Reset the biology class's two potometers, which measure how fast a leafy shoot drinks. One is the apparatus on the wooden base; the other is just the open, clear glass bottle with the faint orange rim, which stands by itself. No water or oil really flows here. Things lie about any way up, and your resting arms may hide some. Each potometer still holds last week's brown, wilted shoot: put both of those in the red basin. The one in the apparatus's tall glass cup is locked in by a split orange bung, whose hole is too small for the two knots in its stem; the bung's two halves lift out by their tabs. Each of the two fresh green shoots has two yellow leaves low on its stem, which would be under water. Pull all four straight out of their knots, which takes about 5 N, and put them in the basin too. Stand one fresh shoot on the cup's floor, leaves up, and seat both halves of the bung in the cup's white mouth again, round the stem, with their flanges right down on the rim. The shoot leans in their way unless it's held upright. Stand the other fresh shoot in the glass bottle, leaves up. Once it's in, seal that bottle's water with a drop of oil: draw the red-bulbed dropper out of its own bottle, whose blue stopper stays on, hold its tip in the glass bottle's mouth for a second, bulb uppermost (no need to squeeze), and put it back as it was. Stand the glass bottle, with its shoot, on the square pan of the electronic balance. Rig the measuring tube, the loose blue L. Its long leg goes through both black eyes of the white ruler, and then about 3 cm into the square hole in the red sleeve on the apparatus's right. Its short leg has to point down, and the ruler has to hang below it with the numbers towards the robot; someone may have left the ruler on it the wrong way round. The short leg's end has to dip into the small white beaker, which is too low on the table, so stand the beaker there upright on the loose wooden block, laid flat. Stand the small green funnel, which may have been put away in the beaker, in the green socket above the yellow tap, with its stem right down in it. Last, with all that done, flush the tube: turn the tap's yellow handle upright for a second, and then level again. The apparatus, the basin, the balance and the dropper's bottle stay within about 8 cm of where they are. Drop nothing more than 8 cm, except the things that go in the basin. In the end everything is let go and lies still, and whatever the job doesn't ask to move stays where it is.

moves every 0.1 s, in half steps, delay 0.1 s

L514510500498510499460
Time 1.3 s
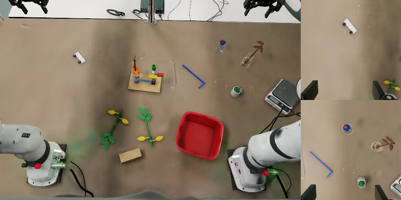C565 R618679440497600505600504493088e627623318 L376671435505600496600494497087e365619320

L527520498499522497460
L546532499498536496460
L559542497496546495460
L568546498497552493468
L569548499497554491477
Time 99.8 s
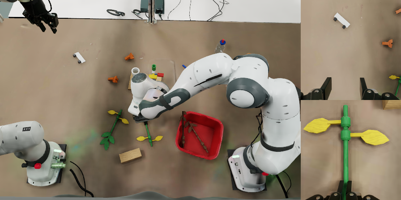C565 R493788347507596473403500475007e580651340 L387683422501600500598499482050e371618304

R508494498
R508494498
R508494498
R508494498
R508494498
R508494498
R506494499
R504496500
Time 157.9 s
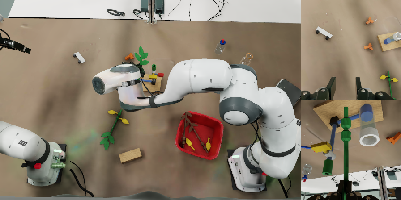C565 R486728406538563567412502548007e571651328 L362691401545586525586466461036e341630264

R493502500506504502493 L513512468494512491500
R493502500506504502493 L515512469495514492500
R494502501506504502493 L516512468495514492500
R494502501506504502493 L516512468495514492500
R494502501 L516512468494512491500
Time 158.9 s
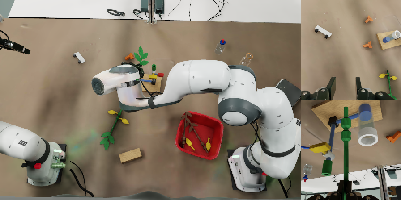C565 R486728406538562568413501549007e570652327 L361692400546586523585465460036e341631264

L516506479497510493500
L517506480497510493500
L516506482497508493500
L516506482497508493500
L516506482497508493500
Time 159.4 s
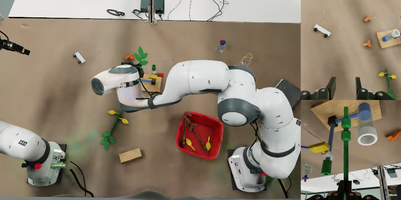C565 R486728406539562568413500549007e570653327 L361692399547586523584465460036e341631264

L516506482497508493500
L516506482497508493500
L516506482497508493500
L515504484499506494500
L514502490499506494500
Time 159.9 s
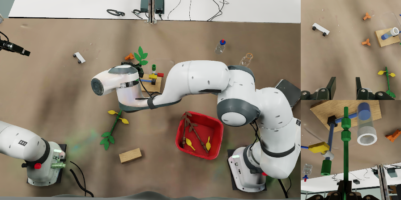C565 R485728406539562569413500549007e569653327 L361693398547586521584464459036e340631264

L513500494500504496500
L512502496
L511502498
L511502498
L511502498
L511502498
L509502497
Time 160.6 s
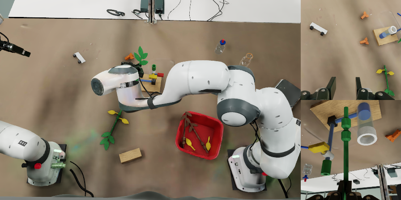C565 R485728406539562569413500549007e569653327 L362693397548585520583463457036e340631264

L506502499
hold
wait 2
R495488508509498494493
R489476517516498489493
R482466524523500486493
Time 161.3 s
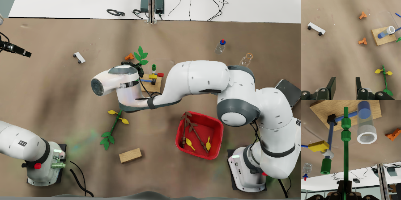C565 R485727407539560570413500549007e569654327 L363693397550585520582462457036e339631264

R474462529527500484493
R471462531527500484493
R469462533528500482493
R471464534525500483493
R473464535524500482493
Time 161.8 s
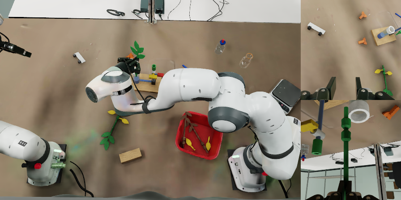C565 R482719411544542580413498549007e563660324 L363693397550585520582462457036e339631264

R476470530520500484493
R478476526517500485493
R483496520510500488493
R489514514505500492493
R492528509502500494493
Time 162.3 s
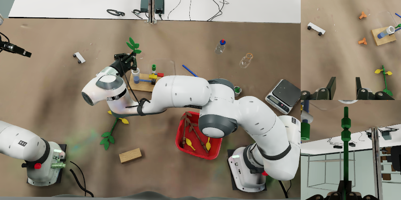C565 R479715415546528584413498549007e557668322 L363693397550585520582462457036e339631264

R495534508
R496536507
R497536505
R497538505
R495540504
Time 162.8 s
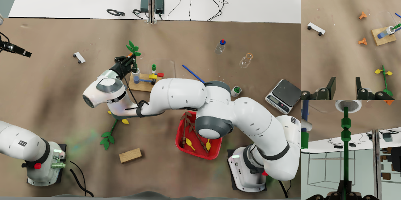C565 R479721416547526584413501549007e556672323 L363693397550585520582462457036e339631264

R494540506
R494542506
R493542507
R493544507
R490546508
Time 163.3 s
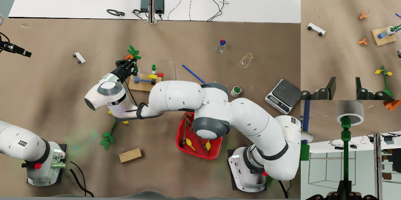C565 R480727416548526584413501550007e555675323 L363693397550585520582462457036e339631264

R490548508
R490538508
R490536508
R490534508
R490532508
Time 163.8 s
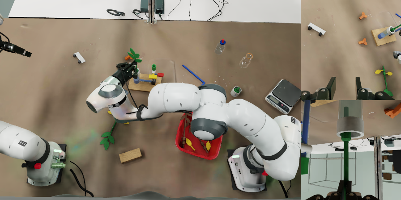C565 R480734416548525584413501550007e553679323 L363693397550585520582462457036e339631264

R491528506
R491528506
R490528505
R490528505
R491526506
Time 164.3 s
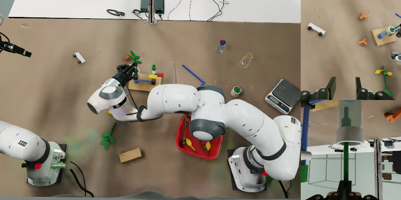C565 R480738416548525584413501550007e553681323 L363693397550585520582462457036e339631264

R490522508
R490516508
R490512508
R491510506
R491510506
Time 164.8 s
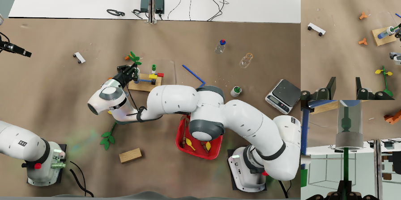C565 R479740416548525584413501549007e553682323 L363693397550585520582462457036e339631264

R495510504
R495510504
R496510502
R496508502
R496508502
R496508502
R496508502
R498508503
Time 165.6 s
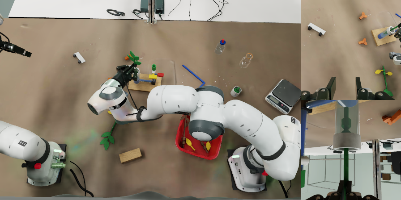C565 R479740416547525584413500549007e552682323 L363693397550585520582462457036e339631264

R499508502
R500506500
R501504498
hold
hold
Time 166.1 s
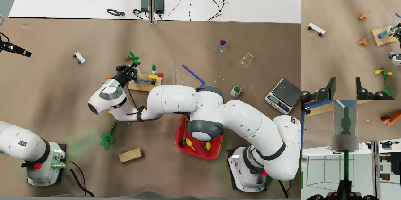C565 R478741417547526584413500548007e552683324 L363693397550585520582462457036e339631264

hold
hold
hold
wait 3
R501506498 L522512514500500500493
R501514498 L545524529501502498493
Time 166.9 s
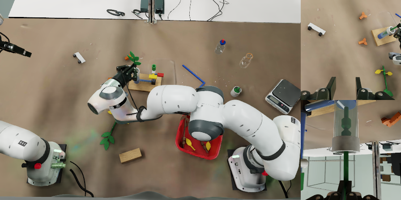C565 R478741416547527584413500549007e552683324 L363693397550584520582462457035e339631264

R501514498 L545526529
R503512499 L552536538500504500500
R502508501 L555540545501504503500
R502508501 L560544551502504504500
R502508501 L565550554503508502500
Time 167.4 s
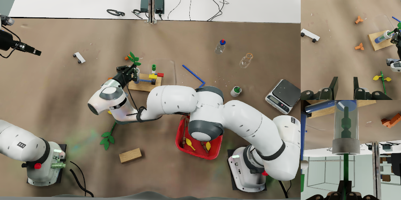C565 R478742416547527584413500549007e552683323 L373697403552583521580461454029e338629269

R502508501 L567552555505510503500
R502508501 L565554554505512503500
R502506501 L564556556508514503500
R502506501 L562558554511516502500
R502504501 L562560554512518500500
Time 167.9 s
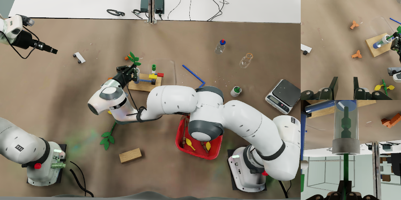C565 R478742416547527584413500549007e552683323 L387705412554581522576463447029e339625281

L561564553512520500500
L560564555512520500500
L559566557513520501500
L558564558513520501500
L556564560515520503500
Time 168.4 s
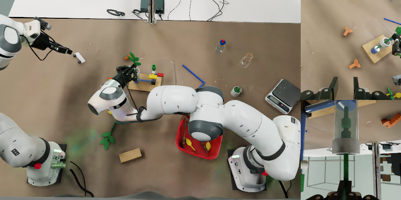C565 R478742416547526584413500549007e552683323 L400716419559578522568467435029e341621295

L550558559514518504500
L551558561514516504500
L552560564514516504500
L543552559513516506500
L544558561515516507500
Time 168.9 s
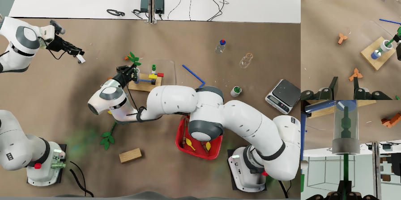C565 R478742416547526584413500549007e552683323 L411726426563574522560471426029e350619310

L548560562516516505500
L543552556513514506500
L546558554513516506500
L553562555512518503500
L551560554513518501500
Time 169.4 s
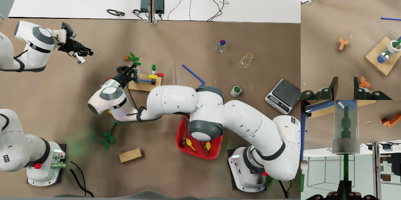C565 R478742416547526584413500549007e552683323 L420735433564573524555478419029e367620321

L554568556512518503500
L559574557512520503500
L557570551511518502500
L557576551512518500500
L556580553512518500500
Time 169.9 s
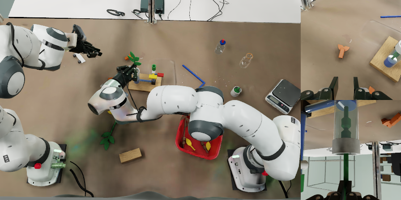C565 R478742416547526584413500549007e552683323 L429746440566571524547485413029e385625331

L553576551512516500500
L555580552510516499500
L559582552511516498500
L557578548509516497500
L555580547509516497500
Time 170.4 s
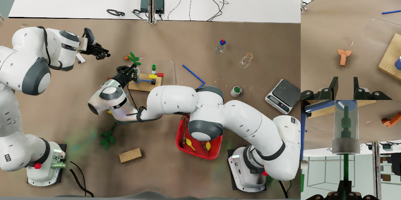C565 R478742416547526584413500549007e552683323 L439757447568569525541493409029e397635340

L550576544508514498500
L546570539507512497500e529564559
L541560533505510496500e520556551
L534550529503510495500
L526542526503508495500
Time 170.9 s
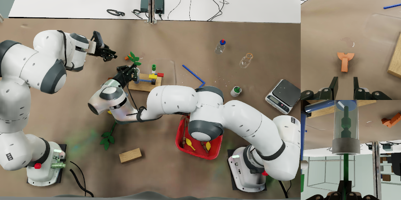C565 R478742416547526584413500549007e552683323 L446767452569568524535498407029e404643347

L524536522503508495500
L524534518503508495500
L524532515502506494500
L523532512502506494500
L521532511500506496500
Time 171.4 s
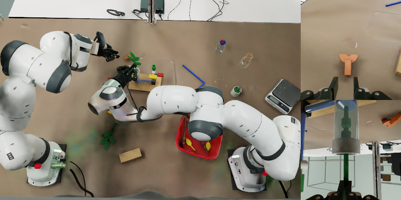C565 R478742416547526584413500549007e552683323 L449771456569568525533501406029e407648350

L520530510499506494500
L516526508499506494500
L513522506499506494500
L509518504499504494500
L511516502497504493500
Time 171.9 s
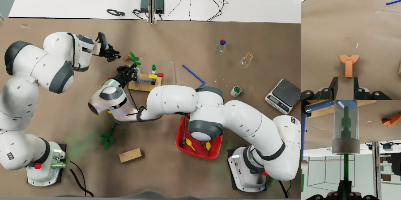C565 R478742416547526584413500549007e552683323 L451774457569568525532502405029e408651351

L511516502497504493500
L510516499497504493500
L510516499497504493500
L510516499497504493500
L510516499497504493500
L510516499497504493500
L506514502
L503510502
L503506502
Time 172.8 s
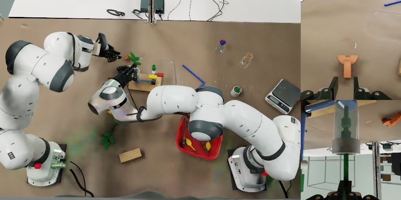C565 R479742417547526584413500549007e552683323 L452775457571566523531500405029e407652353

hold
hold
hold
hold
hold
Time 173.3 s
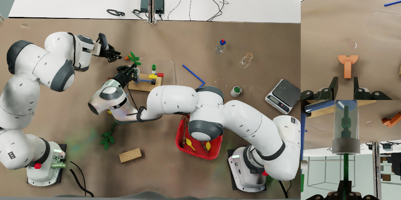C565 R479742417547526584413500549007e552683323 L452776457572565523530500405029e408653354

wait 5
L515512503503498502500
L529524507507496504500
L538536510506496506500
L541544514506496509500
L528540516505498508500
L521536519505498508500
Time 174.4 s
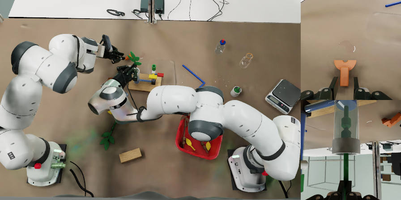C565 R479742417547526584413500549007e552683323 L458779457572565525531502405029e410655354

L516532520503498507500
L514528519503498507500
L511522516502498504500
L509522515
L509522515
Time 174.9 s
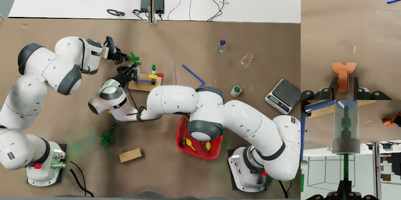C565 R479742417547526584413500549007e552683323 L461782459572565525531503405029e412659355

L506520513
L509520513501496506500
R499504497 L509520513501496506500
R499504497 L507518512
R499504497 L502514511
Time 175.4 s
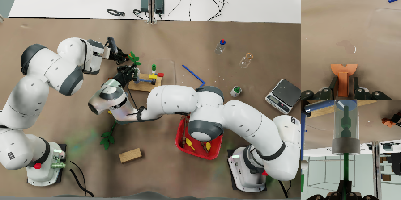C565 R479742417547526584413500549007e552683323 L463784459572565525531503405029e413661355

R499504497 L501512510
R499504497 L499510509
R499504497 L499510509
R499504497 L497510508
R499504497 L497510508
R499504497 L497510508
R499502497 L497510508
R499504497 L497510508
R499504497 L498510506
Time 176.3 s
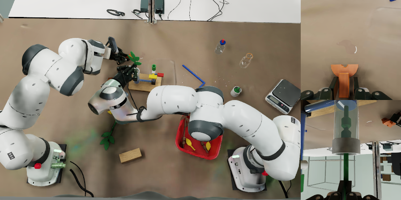C565 R479742417547526584413500549007e552683323 L463785460571566526531504405029e414662356

R499502497 L501506503
R499502497 L502504501
R499504497
R499504497
R499502497
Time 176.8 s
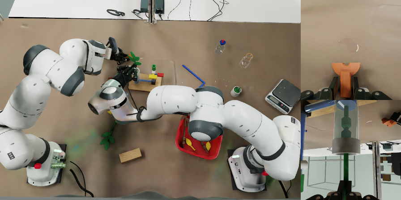C565 R479742417547526584413500549007e552683323 L463786461570566527532505405029e414663356

R499504497
R499504497 L500498500498500499471
R499502497 L500498500500500500471
R499504497 L500498500500500500474
R499504497 L498498499500500500483
R499504497 L498498499500500500483
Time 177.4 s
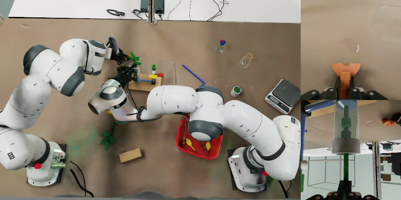C565 R479742417547526584413500549007e552683323 L463786461570566527532504405016e414663356

R499504497 L498498499500500500483
R499504497
R499504497
R499502497
R499502497
R499504497
R499504497
R499504497
R499504497
R498502496
R499502497
R499502497
R499502497
R498502496
R499502497
R499502497
R499502497
R499502497
R499504497 L499484497
R499502497 L499466497
R499502497 L500432496494494501490
R499502497 L502402489489490502490
R499502497 L504372483480480506490
R498502496 L503352476474470507490
R498502496 L502344471469464508490
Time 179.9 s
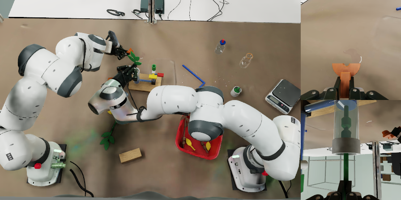C565 R479742417547526584413500549007e552683323 L464773462566569528539500408016e413656350

R499502497 L502344463469462508490
R499502497 L501354458467462507490
R499502497 L503366454469460508490
R499502497 L505380448469458508490
R499502497 L510388444470458509490
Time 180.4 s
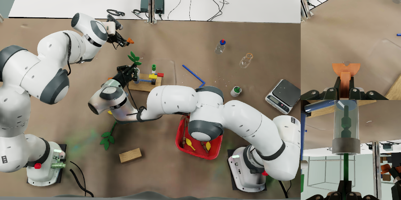C565 R479742417547526584413500549007e552683323 L466745458555578529562486423016e409641337

R499502497 L515400436472456510490
R499502497 L520406432473456509490e460448436
R499502497 L522416429475456510490e461454439
R499502497 L523420427477456509490
R499502497 L524426425477454509490
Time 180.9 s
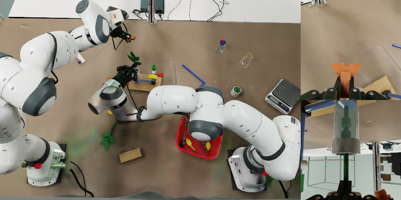C565 R479742417547526584413500549007e552683323 L471727448541587529582479447016e405632324

R499502497 L526430422477454509490
R499502497 L526436422477454509490
R499502497 L525438424480454509490
R499502497 L527440429482454510490
R499502497 L529438433485454512490
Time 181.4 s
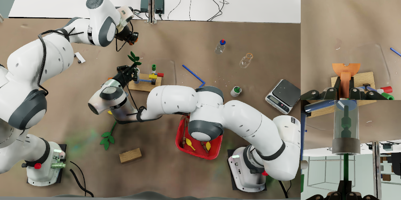C565 R479742417547526584413500549007e552683323 L476717435528592527595478476016e403628315

R499502497 L532442435487452513490
R499502497 L532444440490452515490
R499502497 L531450444494450517490
R499502497 L532456447495450518490
R499502497 L531460448499450521490
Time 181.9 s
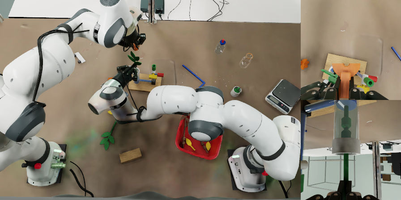C565 R479742417547526584413500549007e552683323 L483709419515596522598482512016e405628306

R499502497 L530464450500450522490
R499502497 L529474455502450523490
R499502497 L528482456505450522490
R499502497 L525498464506450523490
R499502497 L523512467508452522490
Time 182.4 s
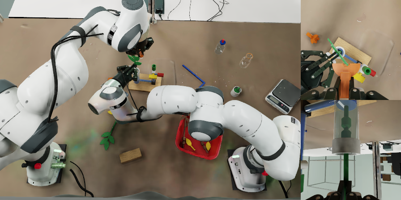C565 R479742417547526584413500549007e552683323 L489707407500598519589492544016e413634300

R499502497 L522532474508452522490
R499502497 L521548478507454519490
R499502497 L521568485508456517490
R499502497 L519582493508458517490
R499502497 L515560503506470513490
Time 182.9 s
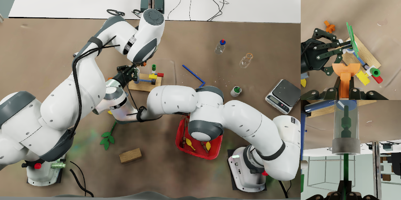C565 R479742417547526584413500549007e552683323 L491715399485597519572498569016e423642296

R499502497 L514564504506472513490
R499502497 L514568504506470513490
R499502497 L515558503504476512490
R499502497 L516568505504474512490
R499502497 L516570508504474512490
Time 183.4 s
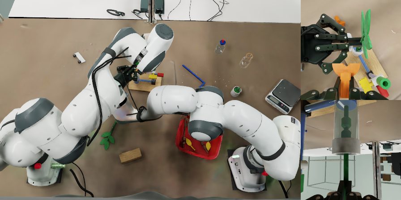C565 R479742417547526584413500549007e552683323 L491728398475595518557500582016e430651296

R499502497 L516564508502478511490
R499502497 L515554521502484511490
R499502497 L510548528500490507490
R499502497 L508550531498492506490e521536549
R499502497 L506548528497494505490
